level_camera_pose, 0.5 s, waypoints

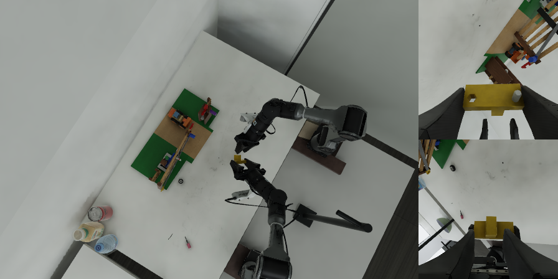R 125 1277 176, -42 72 -56, 79 59 17, 30. L 119 1312 130, -53 55 65, -79 -59 -15, 60. Camera 1440, 0 99 17, 100 0 0
R531819294458572444579559517030 L530828282447555565421441485060

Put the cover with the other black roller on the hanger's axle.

R528826288458572444580559515030 L530828282447555565421441485019
